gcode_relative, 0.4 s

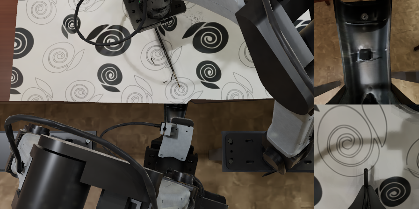R 269 14 23, 8 6 -99, 38 -93 -3, 3. L 24 -27 -59, 60 -7 -79, -14 -99 -2, 38. Camera -14 -1 725, 15 1 -99, 0 -100 -1

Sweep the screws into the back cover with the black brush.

T1 G91 G1 X-6.7 Y16.9 Z0.5 A0.1 B-0.9 C0.2 S0.0
T2 G91 G1 X0.0 Y0.0 Z0.0 A0.0 B0.0 C0.0 S0.0
